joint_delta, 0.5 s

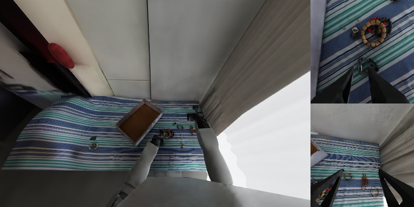R joints 7 -10 1 97 0 -39 -1, 587 -296 301, 77 -10 -63, 2 -98 18, 89. L joints -7 5 -25 -74 -7 41 8, 419 14 63, 36 -23 -90, -53 -85 1, 36. Torso joints -205. Base. Camera 159 58 1041, 59 0 -81, 0 -100 0

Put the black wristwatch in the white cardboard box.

R500500500500500500500499 L522487500581500450490496 B500500500
